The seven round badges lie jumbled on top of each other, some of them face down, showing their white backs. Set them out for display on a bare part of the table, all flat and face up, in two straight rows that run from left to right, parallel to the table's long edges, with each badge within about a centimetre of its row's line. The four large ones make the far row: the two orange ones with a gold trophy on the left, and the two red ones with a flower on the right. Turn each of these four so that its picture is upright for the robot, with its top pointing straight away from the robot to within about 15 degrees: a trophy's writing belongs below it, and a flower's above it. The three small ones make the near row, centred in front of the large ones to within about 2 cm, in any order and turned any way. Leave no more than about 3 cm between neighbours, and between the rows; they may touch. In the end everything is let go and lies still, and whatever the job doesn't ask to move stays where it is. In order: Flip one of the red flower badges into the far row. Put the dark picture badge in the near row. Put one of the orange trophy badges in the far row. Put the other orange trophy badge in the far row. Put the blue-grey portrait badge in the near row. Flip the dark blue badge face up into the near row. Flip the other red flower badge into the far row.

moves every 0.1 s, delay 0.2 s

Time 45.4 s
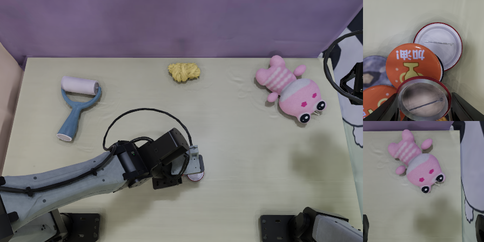C572 R585609300500588547600501498098 L495681271537593505515499401047

R462512492501489519490 L504479503504500494500
R454509490504488520490 L505475504505500492505
R458504491505490518490 L504478503504500493500
R455504490505490519495 L501482502504503491505
R500500500500500500500 L500500500500500500505
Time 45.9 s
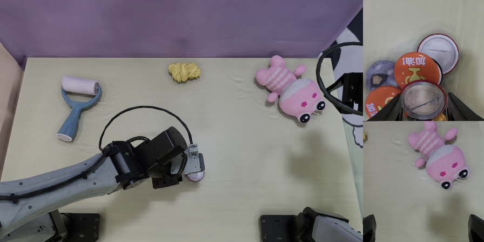C572 R576616298483588544599516506083 L496675272543590508515502401039

R500500500500500500500 L500500500500500500500
R503497502 L499503499499500501505
R500494502503500500500
R500494502503500500500 L500500501500500500505
R500494502503500500500 L500500500500500500505
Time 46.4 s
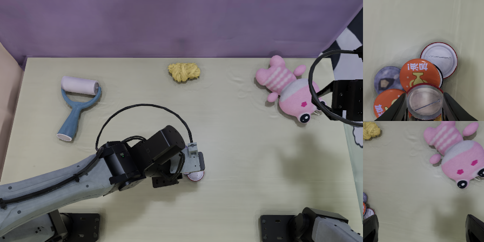C572 R572618297476588542597522509080 L497673272546588509514503401031

R500494502503500500500
R499494502503500500500 L500500500500500500505
R499494501
R499495501 L500500500500500500505
R500495500 L500500500500500500505
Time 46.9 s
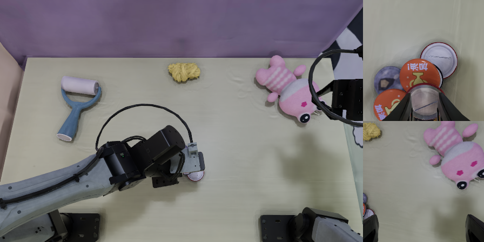C572 R572618297476587543597522509080 L497673272546588509514503401024

R499495500
R499496500 L500500500500500500505
R499497500
R500497501 L500500500500500500505
R500498501 L500500500500500500505
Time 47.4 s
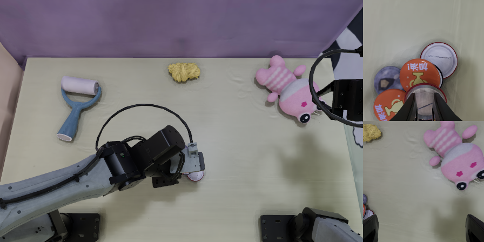C572 R572618297476587544597521510080 L497673272546588509514503401016

R500498501
L500500500500500500505
hold
L500500500500500500505
L500500500500500500505
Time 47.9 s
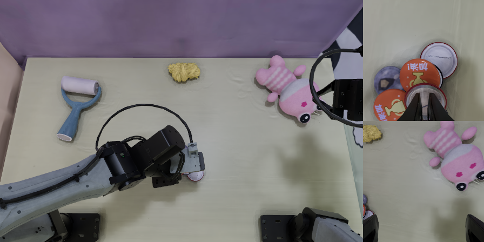C572 R572617297477587544597521510080 L497673272546588509514503401008

hold
L500500500500500500505
hold
L500500500500500500505
hold
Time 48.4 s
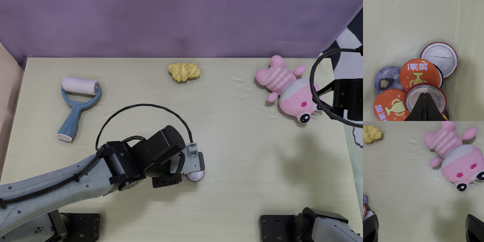C572 R572617297476586544597522510080 L497673272546588509514503401000

hold
L499502500502504502540
L499505501504509504540
L498506501506513506540
L498507502507516507524
L498506503508517506514
L499505504508517506500
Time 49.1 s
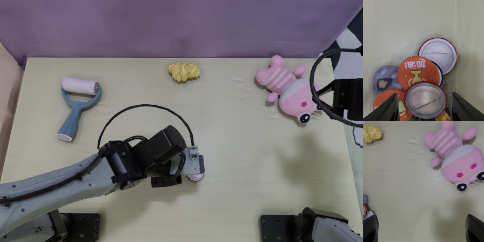C572 R572617297476586544597522510080 L496674272544590508506506400053

L498506503507515506500
L498507504507514506500
L497509503504509505500
L497510502502505505500
L497510502501503505500
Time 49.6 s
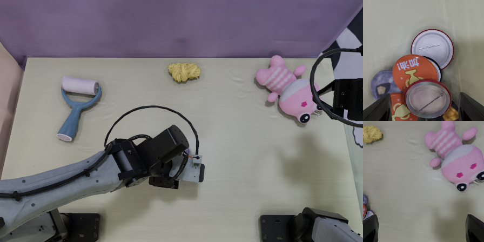C572 R572617297476586544597522510080 L496677272540592506487512402061

L497509502500501504500
L497508502500501504500
L497508502500500504500
L497508502500500503500
L498506502
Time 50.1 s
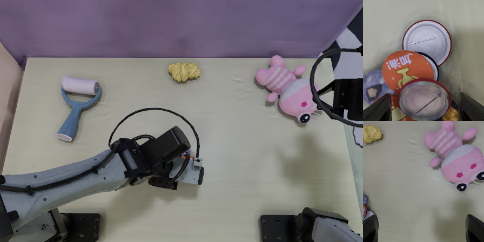C572 R572617297476586544597522510080 L495680271536593504483511402061

L498504503
L499503503
L499503503
L499503503
L499502503
L499501503
L499500503
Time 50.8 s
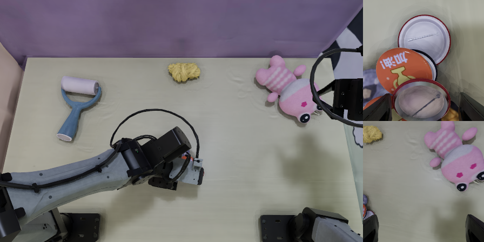C572 R572617297476586544597522510080 L494682271534594503482510402061

L500500502
hold
hold
hold
hold
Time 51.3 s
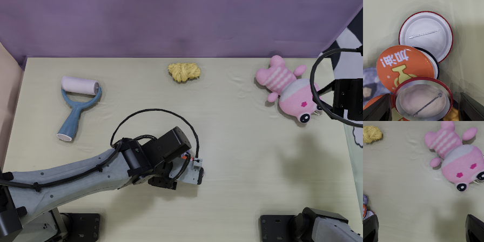C572 R572617297476586544597522510080 L494682272533594504482510402061

L501499501500500500495
L501499501500500500495
L500500500500500500490
L499501499500500501490
L499501499500500501490
L499501499500500500490
L499501499500500500495
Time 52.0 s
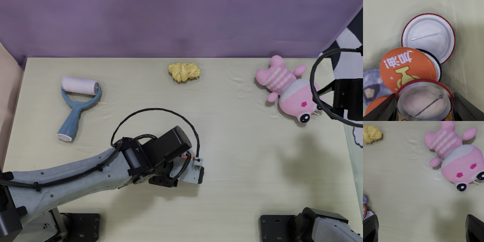C572 R572617297476586544597522510080 L494682272534594504482511402050

L499501499499500500495
R488504497500497507500 L501494500501500498495
R476507495499495514500 L503486501502500496505
R464513491498493519500 L505479503504500494500
R455519486497492521500 L507472504505500492500
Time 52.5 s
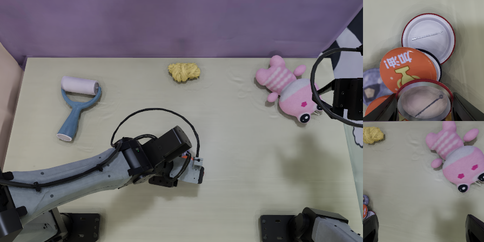C572 R571617298474585545596524511080 L494682272534594504482511402049

R460515485497493518500 L506473503505500492500
R457514483497493519500 L503475502503501488500
R455515484497493519500 L500476501502502484500
R457516482495494518500 L497480498500502484500
R456517480494494518500 L492482493497504484500
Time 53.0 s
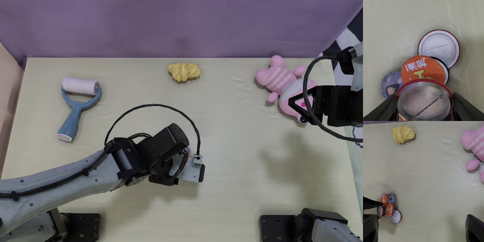C572 R558621296453577543588543519080 L497674274543590510485518403049

R455518480493494519500 L492481493496505482500
R458518480493494518500 L492481493497505483500
R459519479491494518500 L493479492497506482500
R457519478491493518500 L493479491497507481500
R461519478491494517500 L493480492497507482500
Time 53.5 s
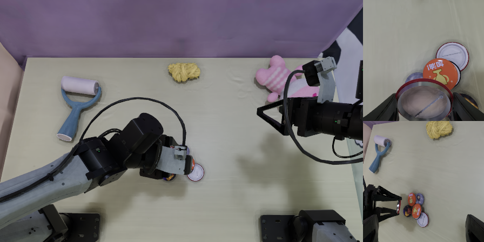C572 R542626294434565539575560527080 L495666278562578511490522403049

R461519477490494517500 L493480491497508481500
R459520477489493518500 L492479492497508480500
R465519477488493515500 L493482490496508483500
R465521476486493516500 L494480490496508481500
R462521478488492518500 L495478491497509478500
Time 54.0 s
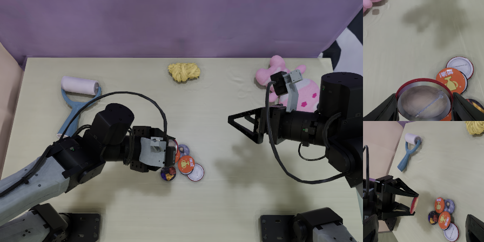C572 R526631291418548532557575534080 L492657281578561510493525403049

R472520478487493513500 L495484489496508482500
R474525477483492512500 L496485486495509482500
R473522481486492514500 L497484487495508480500
R477523481486492511500 L496488487494507484500
R481525480482492509500 L497493485491507486500
